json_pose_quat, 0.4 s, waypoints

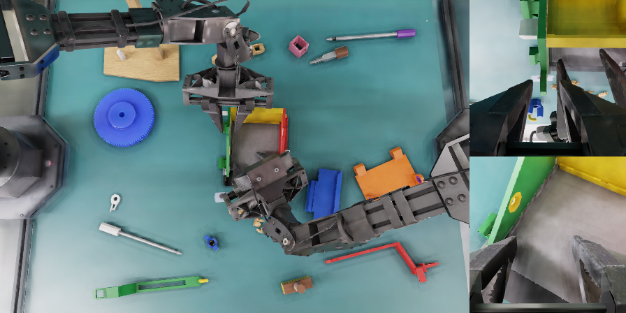R 8 2 20, 73 39 -56, 46 -89 -2, 44. L 65 37 75, -50 4 -87, -6 -100 -1, 20. Camera -156 -7 792, 22 4 -97, 0 -100 -5
{"right": {"position": [0.008, 0.002, 0.020], "rotation": [0.119, -0.858, -0.203, -0.456], "gripper": 0.044}, "left": {"position": [0.065, 0.037, 0.075], "rotation": [0.012, -0.965, 0.026, 0.259], "gripper": 0.020}}

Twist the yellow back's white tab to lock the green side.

{"right": {"position": [-0.001, -0.014, 0.058], "rotation": [0.117, -0.859, -0.203, -0.455]}, "left": {"position": [0.073, 0.040, 0.088], "rotation": [-0.051, -0.964, 0.159, 0.208], "gripper": 0.016}}
